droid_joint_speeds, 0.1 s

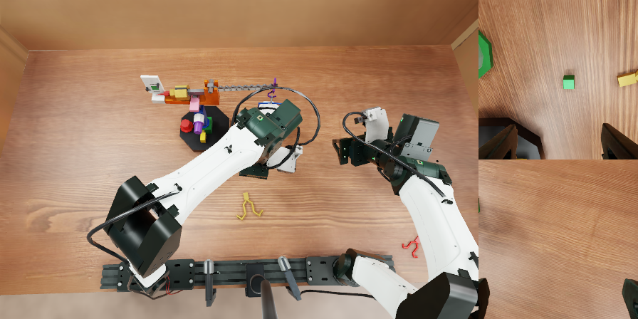R joints -14 75 44 -22 -21 -22, 334 -278 135, 64 20 -74, 25 -97 -4, 92. L joints -47 110 91 -66 -6 53, 281 -15 124, 13 1 -99, -98 16 -13, 59. Camera 61 25 785, 32 0 -95, -2 -100 -1

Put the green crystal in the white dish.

[0.01, 0.02, 0.02, -0.04, 0.00, -0.01, 0.02, -0.07, 0.50, 0.19, -0.05, -0.06, 0.01, 0.38]
